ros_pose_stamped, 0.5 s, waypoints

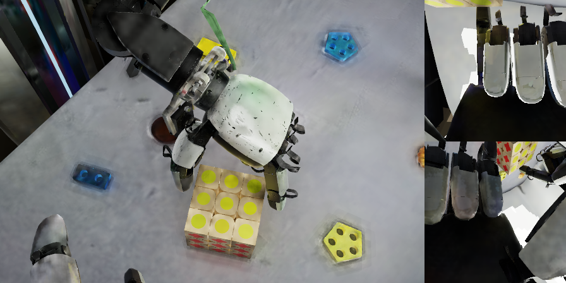R 348 -283 155, -35 91 -22, -61 -5 79, 96, tips 38 133 71, 41 7 80, 26 76 7, 41 75 -8, 54 72 -21. L 421 -115 85, 30 -76 -57, 93 36 1, 94, tips 39 -131 71, 39 -9 76, 25 -71 7, 30 -78 -18, 51 -69 -22. Camera 512 -300 705, -22 33 -92, 84 54 0
right_pose: {position: {x: 0.3485, y: -0.2831, z: 0.1547}, orientation: {x: -0.376, y: 0.686, z: 0.618, w: 0.081}}
right_gripper: {position: 0.0960}
right_thumb: {thumb_x: 0.0381, thumb_y: 0.1332, thumb_z: 0.0707}
right_index: {index_x: 0.0407, index_y: 0.0072, index_z: 0.0797}
right_middle: {middle_x: 0.0260, middle_y: 0.0757, middle_z: 0.0065}
right_ring: {ring_x: 0.0407, ring_y: 0.0745, ring_z: -0.0075}
right_little: {little_x: 0.0543, little_y: 0.0722, little_z: -0.0212}
left_pose: {position: {x: 0.4208, y: -0.1149, z: 0.0854}, orientation: {x: 0.502, y: 0.730, z: -0.258, w: 0.384}}
left_gripper: {position: 0.0940}
left_thumb: {thumb_x: 0.0391, thumb_y: -0.1310, thumb_z: 0.0705}
left_index: {index_x: 0.0386, index_y: -0.0089, index_z: 0.0759}
left_middle: {middle_x: 0.0254, middle_y: -0.0711, middle_z: 0.0066}
left_ring: {ring_x: 0.0300, ring_y: -0.0778, ring_z: -0.0176}
left_little: {little_x: 0.0505, little_y: -0.0691, little_z: -0.0215}

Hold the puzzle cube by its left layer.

right_pose: {position: {x: 0.3658, y: -0.2819, z: 0.1505}, orientation: {x: -0.311, y: 0.695, z: 0.646, w: 0.051}}
left_pose: {position: {x: 0.4209, y: -0.1177, z: 0.0582}, orientation: {x: 0.505, y: 0.729, z: -0.260, w: 0.381}}
